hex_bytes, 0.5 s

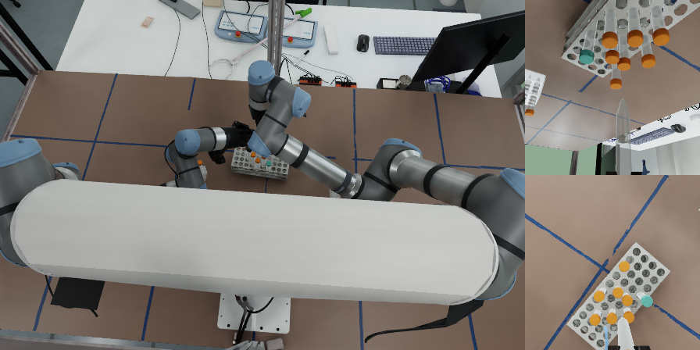R -2 1075 673, 0 100 0, 51 0 -86, 20. L -12 1102 667, 72 55 42, -51 1 86, 15. Camera 1394, 0 91 42, 100 0 0

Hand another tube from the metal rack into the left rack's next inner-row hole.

7F88037E68008008009697FD7FC8028047F7800FFF
